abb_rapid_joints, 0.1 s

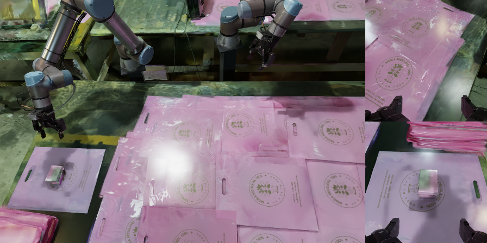R joints 37 -69 104 -150 -74 149, 571 -736 150, 46 -15 -87, -30 -96 0, 88. L joints 85 -93 115 -120 -119 -108, 474 300 235, 10 -48 -87, -98 -20 0, 88. Camera 1352 -143 1147, -58 3 -82, 20 97 -11
T_ROB_R: MoveAbsJ [37.5,-68.9,104.3,-150.2,-73.7,148.8], vmax, fine, tool0;
T_ROB_R: g_MoveTo 87.6;
T_ROB_L: MoveAbsJ [85.4,-93.5,114.6,-119.9,-118.5,-107.8], vmax, fine, tool0;
T_ROB_L: g_MoveTo 87.6;

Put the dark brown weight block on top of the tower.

T_ROB_R: MoveAbsJ [37.5,-68.8,104.2,-150.2,-73.6,148.9], vmax, fine, tool0;
